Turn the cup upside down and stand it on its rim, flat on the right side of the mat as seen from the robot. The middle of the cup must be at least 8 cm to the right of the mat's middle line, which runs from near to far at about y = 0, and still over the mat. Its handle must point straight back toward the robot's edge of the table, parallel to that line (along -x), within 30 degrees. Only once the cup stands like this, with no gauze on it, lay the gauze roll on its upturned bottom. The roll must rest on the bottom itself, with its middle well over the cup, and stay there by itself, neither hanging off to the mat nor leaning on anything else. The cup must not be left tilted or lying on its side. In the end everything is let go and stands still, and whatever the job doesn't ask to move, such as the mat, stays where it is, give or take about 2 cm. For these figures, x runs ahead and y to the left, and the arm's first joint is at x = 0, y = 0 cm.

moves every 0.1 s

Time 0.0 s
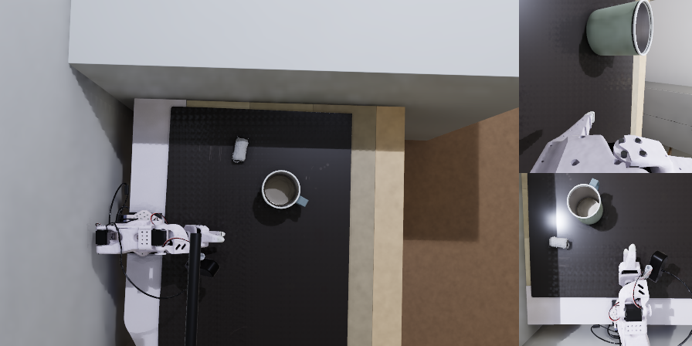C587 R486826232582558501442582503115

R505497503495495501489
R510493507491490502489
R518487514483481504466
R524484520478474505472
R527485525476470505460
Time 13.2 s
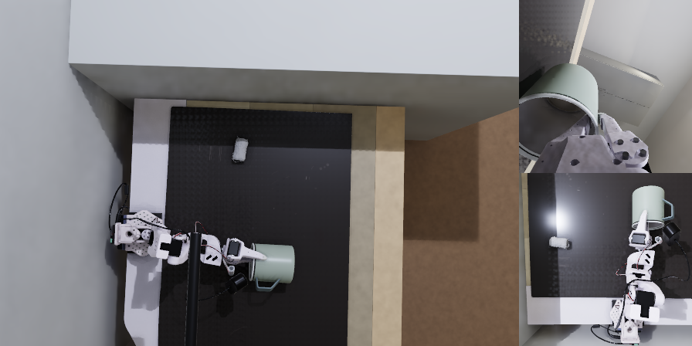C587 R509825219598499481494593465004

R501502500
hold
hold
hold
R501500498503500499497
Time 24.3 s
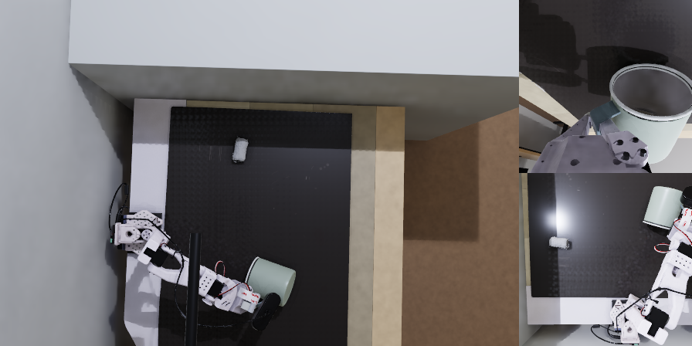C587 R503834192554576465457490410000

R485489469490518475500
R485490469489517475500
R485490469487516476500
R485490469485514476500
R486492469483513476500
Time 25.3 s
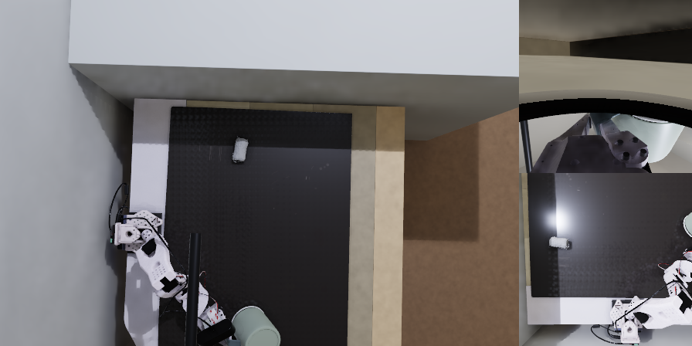C587 R490835168561503421421497439000

R487496483488507487500
R488499489491505491500
R491501495496503495500
R491505498500503499500
R490508500502503501500
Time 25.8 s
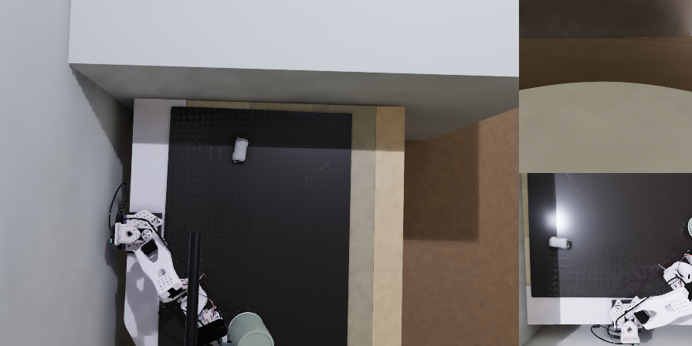C587 R487836166558491419418499442000

R489511500504503502500
R490512501505503503500
R489515502507503504500
R490515503507502504500
R492514503506502504500
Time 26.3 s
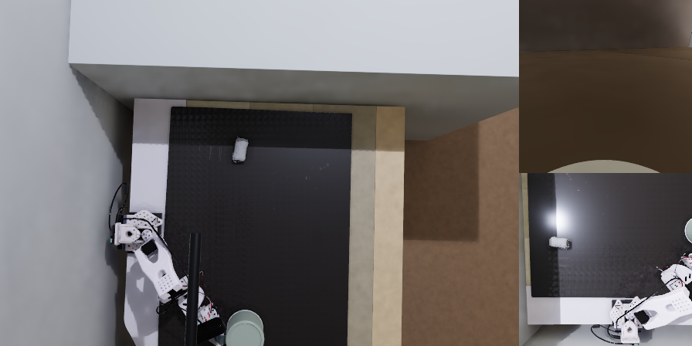C587 R485841167557499418418499443000

R495506500503502501500
R496502499
R496501499
R496500498
R497500498
R496501499
R497501499
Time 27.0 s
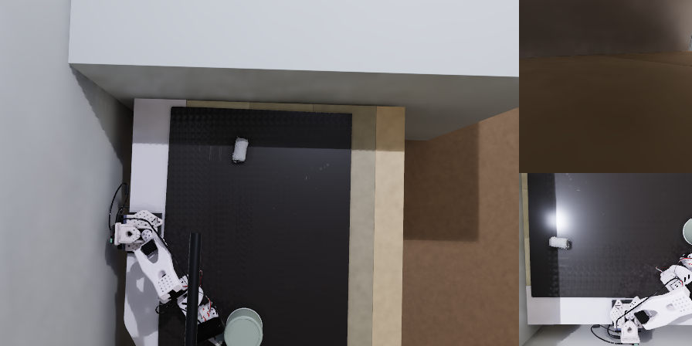C587 R484842167556500417417500444000

R498500499
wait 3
R497501498500501501514
R495501497500502501509
R494501496500503500513
R497500497500502500506
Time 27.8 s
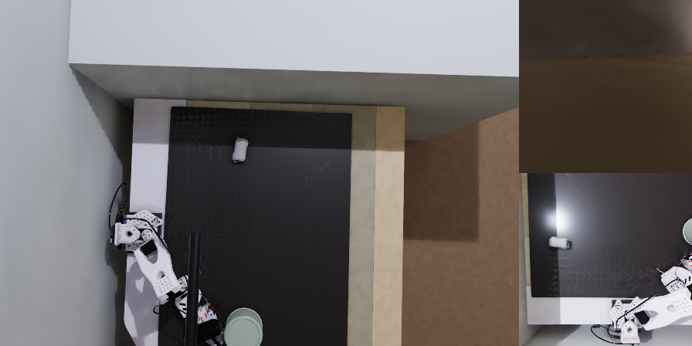C587 R482842166554501416416500446012

R496500501501501501500
R496501506503500502500
R493501512506500504500
R491500515507500505500
R489501517508500505500
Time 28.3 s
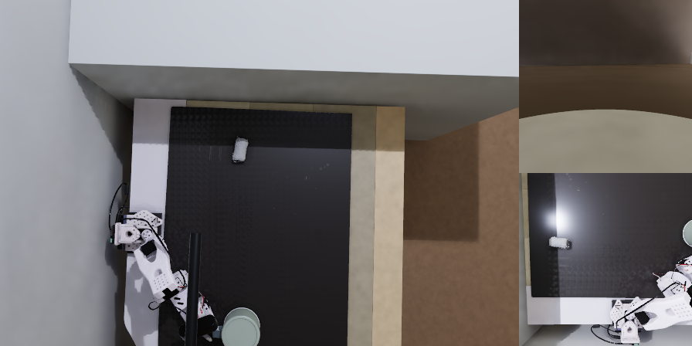C587 R478844171552513416415500447015

R489501518508500506500
R491501514506500504500
R494500509504500503500
R497500505
hold
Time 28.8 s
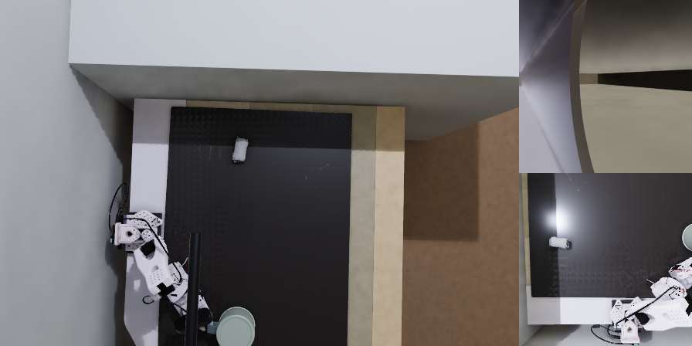C587 R475844176551523417415500447015

hold
hold
R499499505501499501500
R498498511503498502500
R499496520506495505500
R502494526507492507500
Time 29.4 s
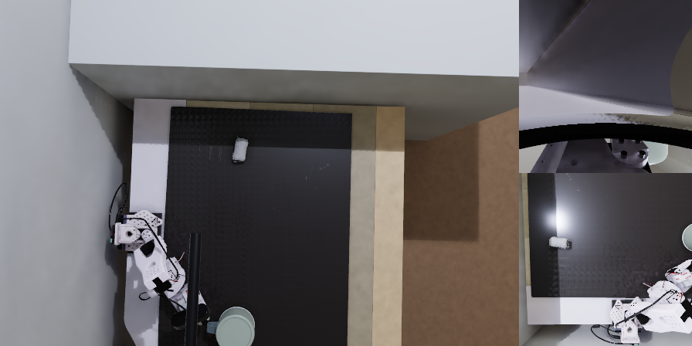C587 R473843181552530420416500446015

R508494524508490508500
R512493519507489508500
R515490516505488508500
R515490516505488508500
R516489516504487508500
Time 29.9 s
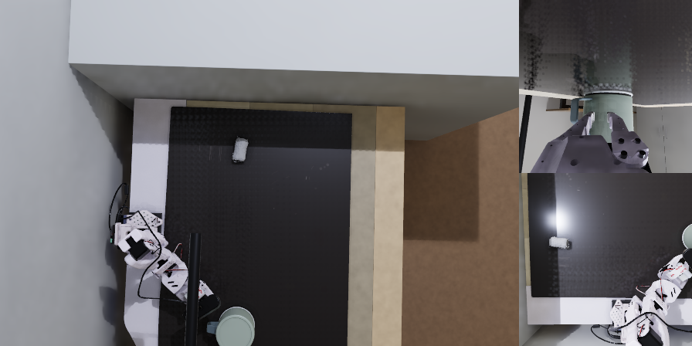C587 R477841190557552436426498432015

R515490517505487509500
R516488520506485511500
R519484520505483511500
R522483527505478513500
R523483532505474516500
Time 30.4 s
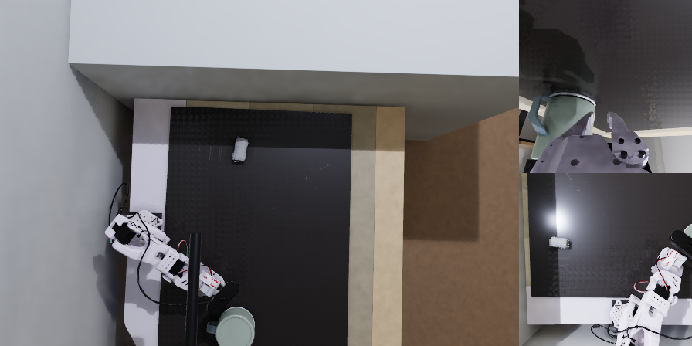C587 R484838202554575462449494414015

R525483536502471514500
R525486538501471513500
R523491541499469511511
R524492542497468508511
R522495546496467506516
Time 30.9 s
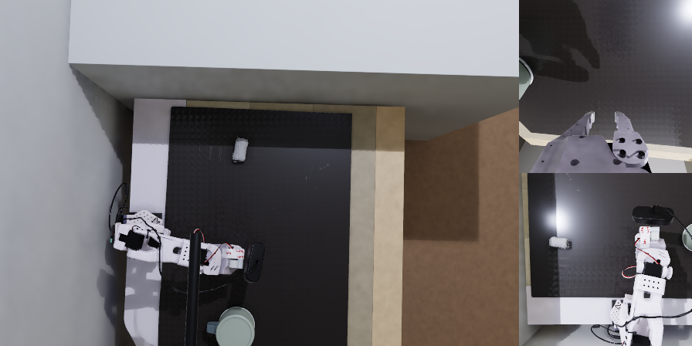C587 R495833221549586489499488401026

R521495548495467503510
R516496552495467502514
R512496554495467502509
R507496555495467502513
R504496556495467501508
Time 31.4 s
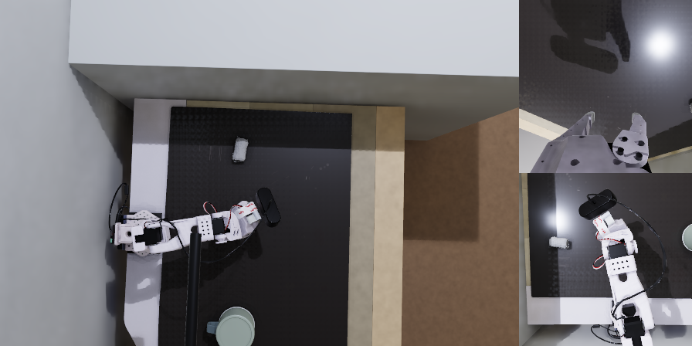C587 R502832245545589509552482416045

R500497544496475500508
R498497531498482500500
R499497517499490500500
R500497509500495499500
R500498504
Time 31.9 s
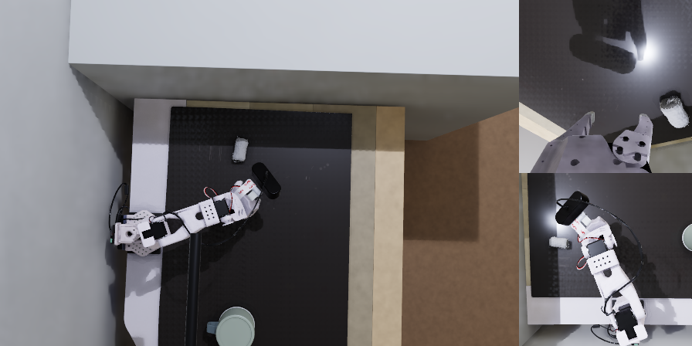C587 R502832255542590514566481428051

R500498505500497499500
R500499504
R501498504
R501498503
R500499502
hold
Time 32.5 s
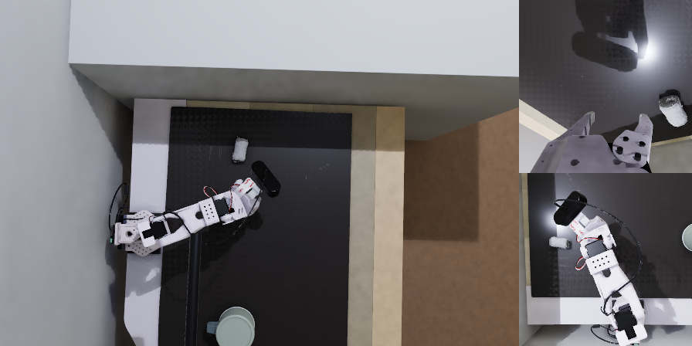C587 R502831256543589515568480429051

hold
R499502507499496501500
R498504514498492501500
R495509526497485502500
R494510535495479502500
R490512538495478503500
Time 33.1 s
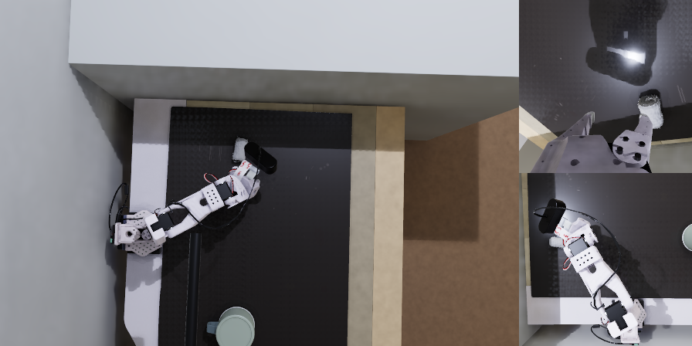C587 R500835267536591520583479449051

R489513537495479503500
R490515531495483503500
R492515526496486502500
R496516517497491502500
R499517512498495502500
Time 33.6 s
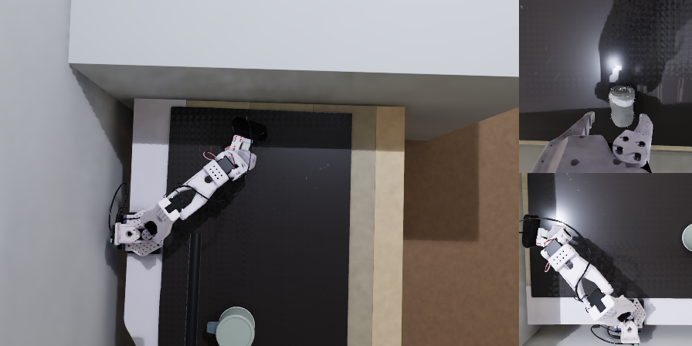C587 R497842280526594521594480473051

R502517507498498501500
R503518505499499501500
R503514503
R504509503500500500500
R498504504500498500485
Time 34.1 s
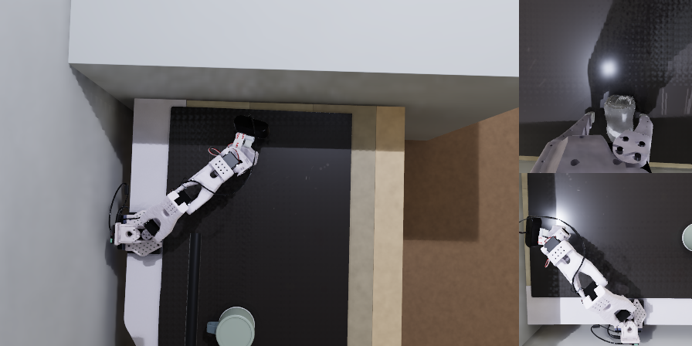C587 R497849282523595519595482475049

R490503504500497500485
R491501503500497500469
R496502500500499500477
R500501499500501500485
R501501499500501500492
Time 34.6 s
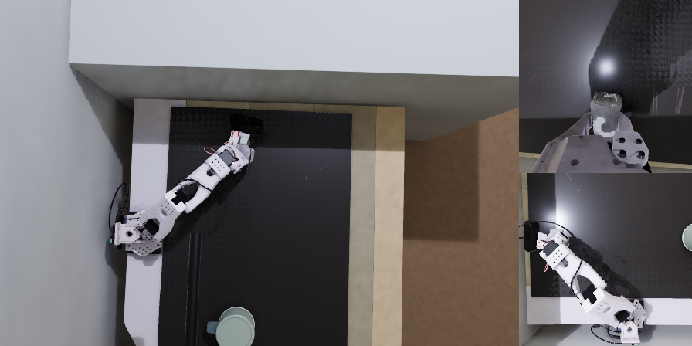C587 R495849283522595520596482478024

R501501499500501500492
R501500499500501500493
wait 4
R500494499501500499490
R501488498502501498490
R505478493504503496490
R509471488505506495490
R521475473504513495490
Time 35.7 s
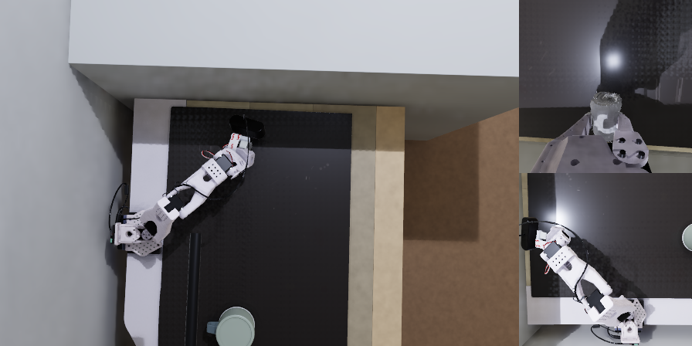C587 R496842282527593523594479475024

R528482461502518497490
R529486453501521498490
R526486452501521498490
R522487449501521498490
R519486448500521498490
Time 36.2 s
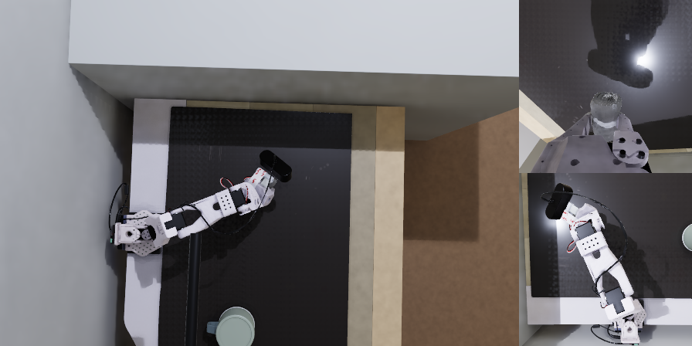C587 R510834258541590514577474442024

R514486447500521499490
R511486446500521498490
R510483446501521496490
R506483446500521496490
R501483445500521496490
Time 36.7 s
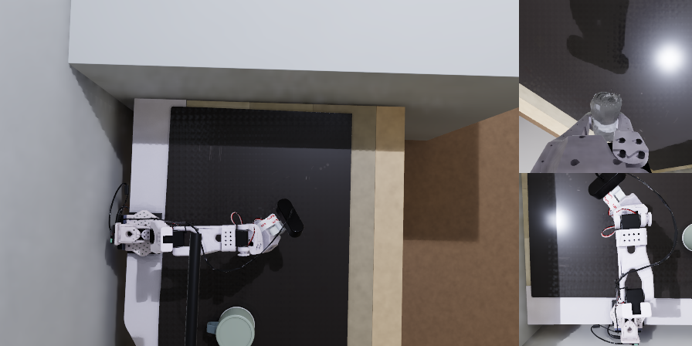C587 R514829231545589499551473418024

R498482445500521496490
R493483446499521497490
R489484447499521497490
R486485448499520497490
R484485450499520497490
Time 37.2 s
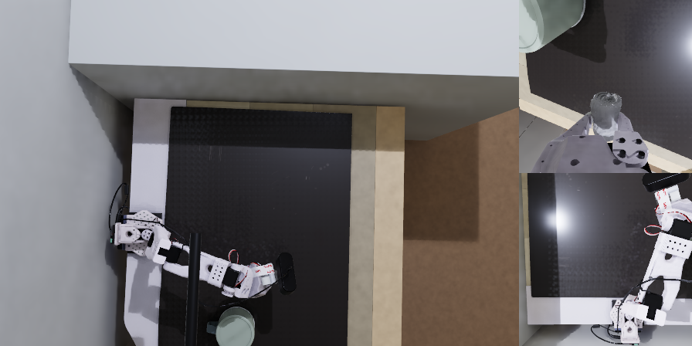C587 R509823207545588484522471407024

R481488453499520497490
R478492455499519498490
R476495457499518500490
R475494459499518499490
R477497464500516500490
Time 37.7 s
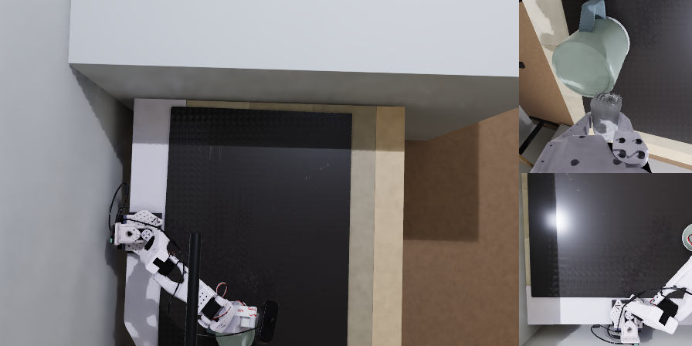C587 R498818184540585467487469406024

R477501470501514501490
R483504478501511501490
R488506484502507502490
R494508491502503503490
R497509496503502503490
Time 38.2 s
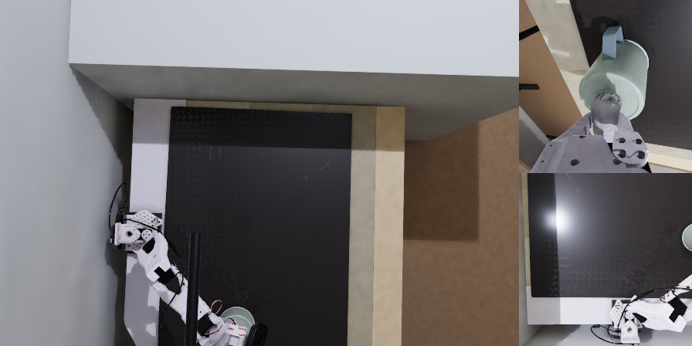C587 R491822176532588465476471407024

R499508498502501502490
R499505498501500501490
R499501498
hold
hold
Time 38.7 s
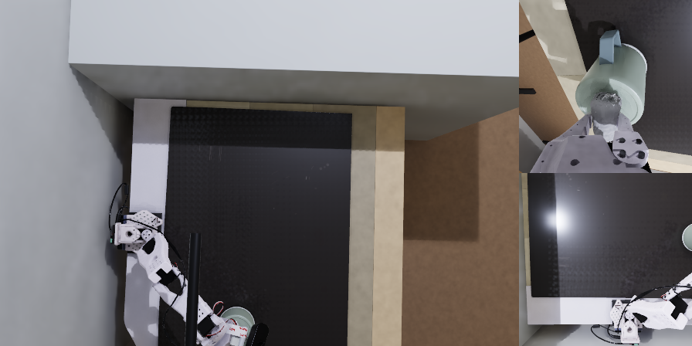C587 R491823176531589466477473407024

hold
R498500499
hold
hold
hold
R500500500501500500514
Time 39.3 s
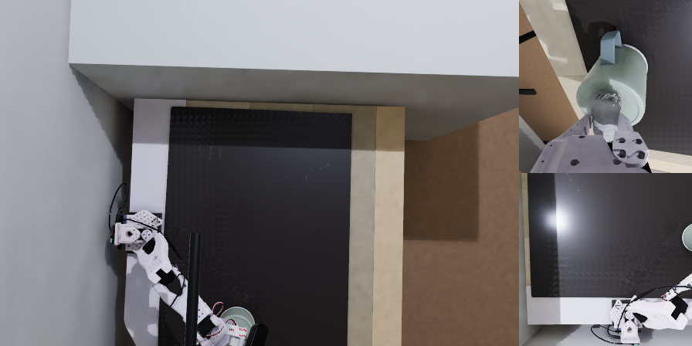C587 R491823175530589466476473407024

R501499500500500500510
R500500500500500500507
hold
hold
hold
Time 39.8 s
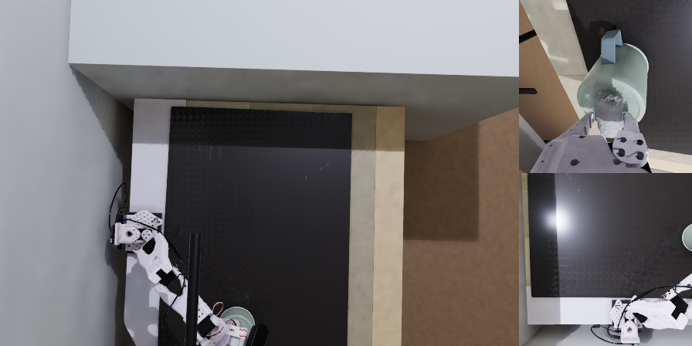C587 R491823175531589466476473407033

R499500497500501500510
R498500494500502500510
R498495497499502499507
R498490501497501497500
R497484508494499494500
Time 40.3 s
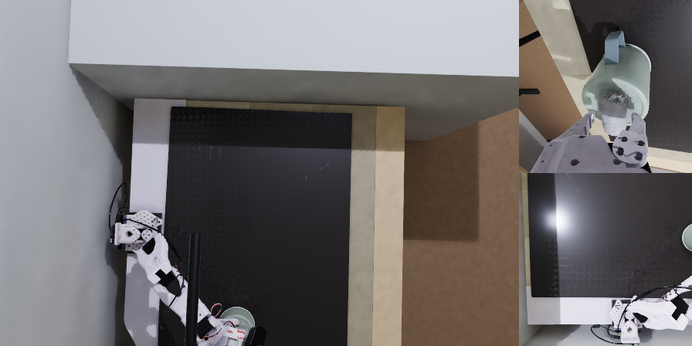C587 R490821175532588464474471408042

R497478513491498492500
R500481528491492492500
R504487541493487492500
R505493552494483493500
R502494554495481493500
